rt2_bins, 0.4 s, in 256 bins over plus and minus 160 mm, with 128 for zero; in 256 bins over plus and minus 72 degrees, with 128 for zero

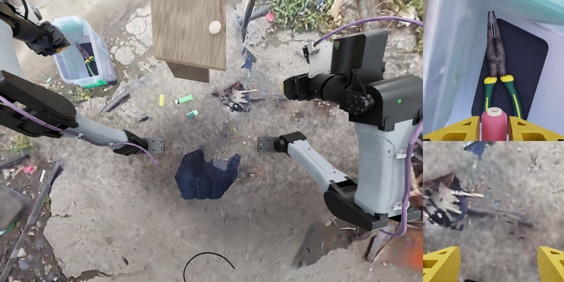R 200 -261 244, 41 10 -91, 24 -97 1, 52. L 370 529 142, 25 16 -96, 51 -86 -1, 15. Camera 47 -6 725, -4 0 -100, -1 -100 0

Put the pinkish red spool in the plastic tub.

0 128 128 128 128 128 128 110 128 128 83 128 129 128 255
